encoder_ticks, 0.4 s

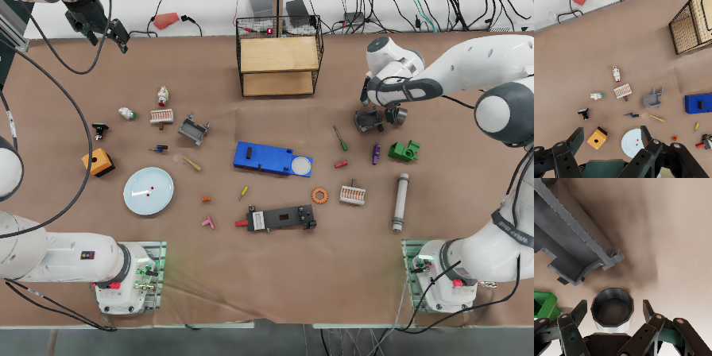R joints 8 38 8 -102 -34 116 -34, 562 -463 35, -16 -47 -87, 95 -30 -2, 83. L joints 0 3 -5 -99 2 101 12, 574 487 398, -1 5 -100, -28 -96 -5, 83. Camera -57 34 1055, 33 2 -94, -1 -100 -2
2144,2483,2137,883,1666,3373,1660,83,2050,2082,1992,924,2073,3202,2181,83

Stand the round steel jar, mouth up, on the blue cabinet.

2142,2478,2131,860,1658,3394,1676,83,2050,2082,1992,924,2073,3202,2181,83
